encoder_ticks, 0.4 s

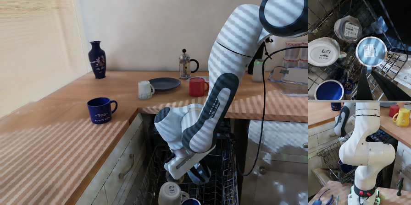R joints 9 35 11 -122 -39 130 107, 452 104 -184, -17 -44 -88, -12 -88 46, 14. Camera -45 602 456, 79 -46 -40, -53 -85 -7
2151,2446,2173,662,1601,3531,3260,14

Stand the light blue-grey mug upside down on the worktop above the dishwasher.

2115,2243,2221,557,1702,3490,3174,0
